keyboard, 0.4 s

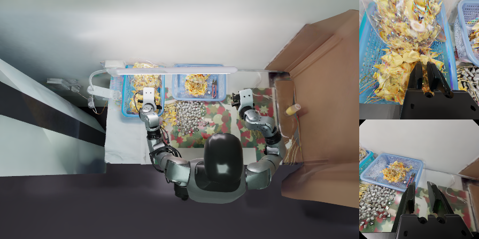R 254 946 331, -19 51 84, 98 1 22, 22. L -137 1056 350, 3 73 69, 100 -1 -4, 10. Camera 1129, 0 98 22, 100 0 0

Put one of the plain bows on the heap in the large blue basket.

R> x1 L> f11 w1 x7
